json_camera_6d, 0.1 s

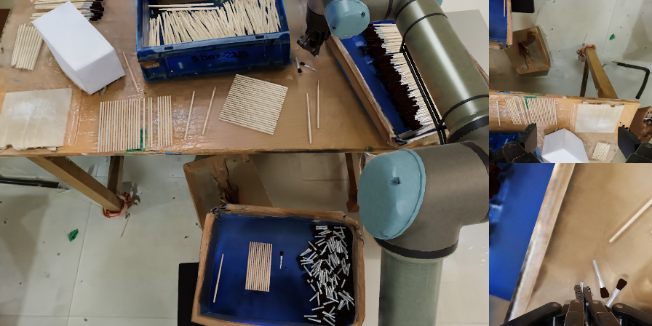R 192 -311 955, 5 34 94, -77 61 -17, 3. L -418 54 519, -6 -11 99, -99 10 -5, 88. Camera 1177, 0 -38 -92
{"right": {"position": [0.192, -0.311, 0.955], "rotation": [0.632, 0.718, -0.292, -0.773, 0.610, -0.174], "gripper": 0.003}, "left": {"position": [-0.418, 0.054, 0.519], "rotation": [0.092, 0.989, 0.117, -0.994, 0.098, -0.046], "gripper": 0.088}}

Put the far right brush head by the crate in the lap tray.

{"right": {"position": [0.192, -0.310, 0.953], "rotation": [0.632, 0.719, -0.290, -0.773, 0.610, -0.173], "gripper": 0.000}, "left": {"position": [-0.418, 0.054, 0.519], "rotation": [0.092, 0.989, 0.116, -0.994, 0.098, -0.046], "gripper": 0.088}}
